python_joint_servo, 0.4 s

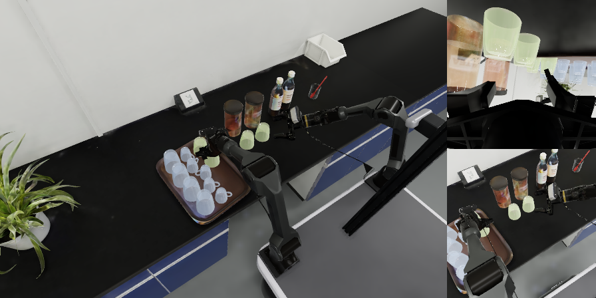R joints 18 115 -64 -63 -39 34, 445 -28 129, 55 75 -36, -83 53 -14, 84. L joints 2 122 -89 -10 37 19, 510 286 76, 45 -9 -89, 20 98 0, 58. Camera -121 618 1002, 53 -33 -78, -53 -85 0
right.servo_j([0.314, 2.002, -1.108, -1.102, -0.682, 0.592])
right.gripper.move(0.084)
left.servo_j([0.028, 2.125, -1.558, -0.166, 0.649, 0.330])
left.gripper.move(0.058)

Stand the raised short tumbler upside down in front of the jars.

right.servo_j([0.400, 1.803, -1.013, -1.303, -0.747, 0.567])
right.gripper.move(0.085)
left.servo_j([0.008, 2.046, -1.531, -0.161, 0.645, 0.350])
left.gripper.move(0.017)
